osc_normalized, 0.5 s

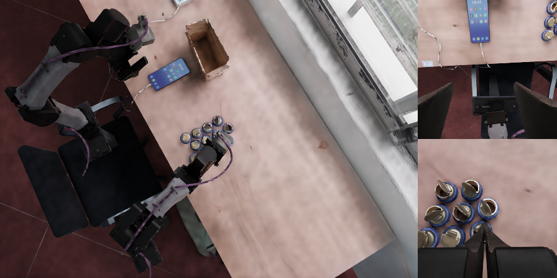R 428 -59 70, 79 32 -53, 38 -92 1, 0. L 273 273 316, 48 1 -88, 0 -100 -1, 87. Camera 309 -191 1289, 7 14 -99, 89 -46 0

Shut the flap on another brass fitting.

[-0.006, 0.022, -0.006, 0.006, 0.012, 0.010, 1.00, 0.000, 0.000, 0.000, 0.000, 0.000, 0.000, -1.00]
